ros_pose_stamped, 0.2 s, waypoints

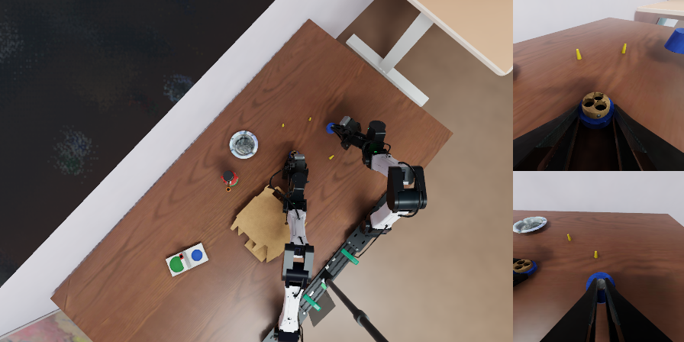R 362 -466 74, 89 5 -45, 6 -100 1, 11. L 406 -279 14, 58 -69 -44, -77 -64 -1, 42. Camera 358 -5 1345, 10 -9 -99, -75 -66 -1
right_pose: {position: {x: 0.3619, y: -0.4663, z: 0.0738}, orientation: {x: -0.852, y: -0.030, z: -0.523, w: 0.012}}
right_gripper: {position: 0.0114}
left_pose: {position: {x: 0.4060, y: -0.2793, z: 0.0145}, orientation: {x: 0.768, y: -0.362, z: 0.479, w: 0.221}}
left_gripper: {position: 0.0423}

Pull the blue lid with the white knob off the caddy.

right_pose: {position: {x: 0.3558, y: -0.4705, z: 0.0440}, orientation: {x: -0.861, y: -0.010, z: -0.509, w: 0.019}}
right_gripper: {position: 0.0000}
left_pose: {position: {x: 0.4146, y: -0.2841, z: 0.0168}, orientation: {x: 0.763, y: -0.348, z: 0.495, w: 0.227}}
left_gripper: {position: 0.0313}
